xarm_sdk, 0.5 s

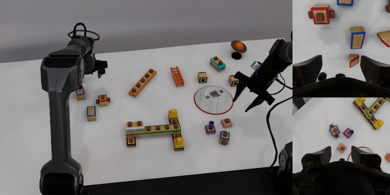R 279 -250 149, -4 40 -92, 70 66 25, 44. L 516 256 102, 36 3 -93, -9 100 0, 71. Camera -489 151 1047, 68 -7 -73, -11 -99 0
right.set_servo_cartesian([279.1, -249.7, 148.5, 164.6, -17.9, 138.1])
right.set_gripper_position(373)
left.set_servo_cartesian([515.8, 256.4, 102.3, -179.9, 21.0, -174.8])
left.set_gripper_position(609)

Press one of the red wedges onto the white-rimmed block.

right.set_servo_cartesian([279.1, -249.7, 148.5, 164.7, -17.9, 138.1])
right.set_gripper_position(376)
left.set_servo_cartesian([567.2, 289.7, 82.7, -180.0, 20.7, -173.7])
left.set_gripper_position(599)
